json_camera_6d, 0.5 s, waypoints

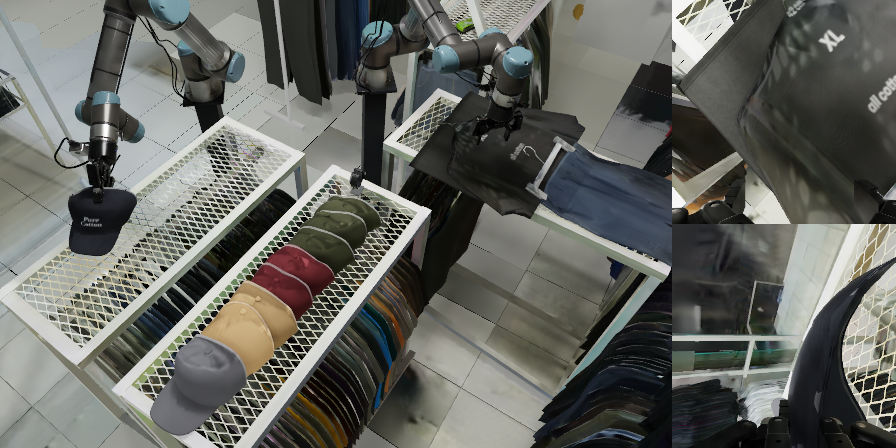R -661 -68 1471, 5 97 -25, 0 25 97, 18. L 480 -257 1629, 1 56 83, 99 -13 8, 87. Camera 1309, -3 -63 -77
{"right": {"position": [-0.661, -0.068, 1.471], "rotation": [-0.999, 0.052, -0.013, 0.001, 0.255, 0.967], "gripper": 0.018}, "left": {"position": [0.480, -0.257, 1.629], "rotation": [-0.152, -0.816, 0.558, 0.988, -0.132, 0.076], "gripper": 0.087}}

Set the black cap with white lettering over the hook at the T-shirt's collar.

{"right": {"position": [-0.507, -0.174, 1.515], "rotation": [-0.976, 0.185, -0.118, -0.066, 0.264, 0.962], "gripper": 0.000}, "left": {"position": [0.480, -0.257, 1.629], "rotation": [-0.152, -0.816, 0.558, 0.988, -0.131, 0.077], "gripper": 0.088}}
